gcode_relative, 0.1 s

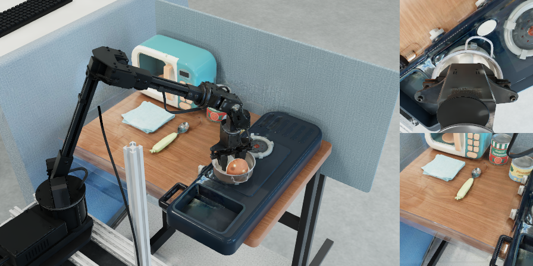R 318 -200 74, 0 -1 -100, 86 -51 0, 33. Camera -431 -683 841, 63 48 -61, 61 -79 1

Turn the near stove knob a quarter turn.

G91 G1 X1.0 Y0.1 Z16.8 A-0.1 B-0.3 C-0.1 S34.7
